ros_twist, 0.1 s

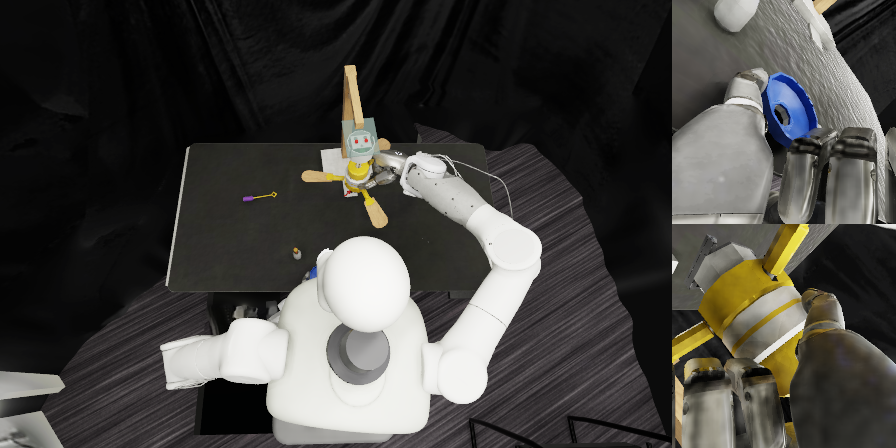R 544 6 261, -20 67 -72, -96 -26 2, 76, tips -52 -59 203, -50 -149 201, -17 -80 100, 3 -81 93, 21 -87 83. L 266 114 37, 100 4 1, 4 -100 0, 68, tips -44 66 201, -45 149 201, -13 80 100, 8 81 93, 26 87 83. Camera 1 43 1275, 35 2 -94, 9 -100 1

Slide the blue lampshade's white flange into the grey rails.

right_twist: {linear: {x: 0.000, y: 0.000, z: 0.000}, angular: {x: 0.00, y: 0.00, z: 0.00}}
right_gripper: {position: 0.033}
right_thumb: {thumb_x: 0.000, thumb_y: 0.000, thumb_z: 0.000}
right_index: {index_x: 0.000, index_y: 0.000, index_z: 0.000}
right_middle: {middle_x: 0.000, middle_y: 0.000, middle_z: 0.000}
right_ring: {ring_x: 0.000, ring_y: 0.000, ring_z: 0.000}
right_little: {little_x: 0.000, little_y: 0.000, little_z: 0.000}
left_twist: {linear: {x: 0.002, y: 0.001, z: 0.060}, angular: {x: 0.00, y: 0.00, z: 0.00}}
left_gripper: {position: 0.023}
left_thumb: {thumb_x: 0.000, thumb_y: 0.000, thumb_z: 0.000}
left_index: {index_x: 0.000, index_y: 0.000, index_z: 0.000}
left_middle: {middle_x: 0.000, middle_y: 0.000, middle_z: 0.000}
left_ring: {ring_x: 0.000, ring_y: 0.000, ring_z: 0.000}
left_little: {little_x: 0.000, little_y: 0.000, little_z: 0.000}
